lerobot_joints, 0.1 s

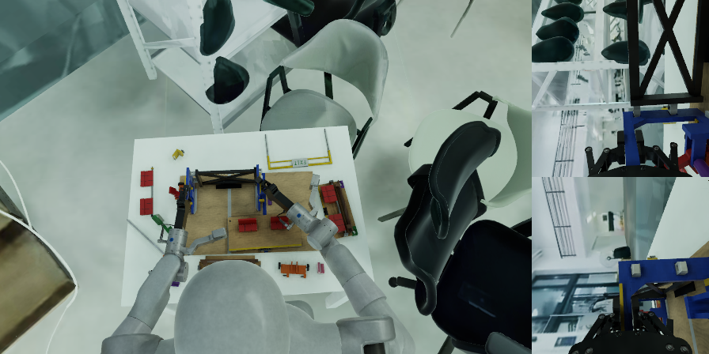R joints 6 23 -29 -79 110 20 16, 506 -46 119, 73 68 0, 0 0 -100, 13. L joints 6 30 30 -93 61 17 18, 496 187 119, 99 -16 0, 0 0 -100, 13. Camera 18 -35 1278, 40 -2 -92, -7 -100 -1
{"right_j1.pos": 6.1, "right_j2.pos": 23.5, "right_j3.pos": -29.1, "right_j4.pos": -79.5, "right_j5.pos": 109.6, "right_j6.pos": 20.1, "right_j7.pos": 16.4, "right_grip.pos": 18, "left_j1.pos": 6.0, "left_j2.pos": 29.7, "left_j3.pos": 30.2, "left_j4.pos": -92.6, "left_j5.pos": 61.3, "left_j6.pos": 16.9, "left_j7.pos": 18.4, "left_grip.pos": 18}

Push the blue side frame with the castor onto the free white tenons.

{"right_j1.pos": 6.1, "right_j2.pos": 23.5, "right_j3.pos": -29.1, "right_j4.pos": -79.5, "right_j5.pos": 109.6, "right_j6.pos": 20.1, "right_j7.pos": 16.4, "right_grip.pos": 0, "left_j1.pos": 5.8, "left_j2.pos": 28.8, "left_j3.pos": 30.8, "left_j4.pos": -92.8, "left_j5.pos": 62.0, "left_j6.pos": 17.9, "left_j7.pos": 18.0, "left_grip.pos": 0}
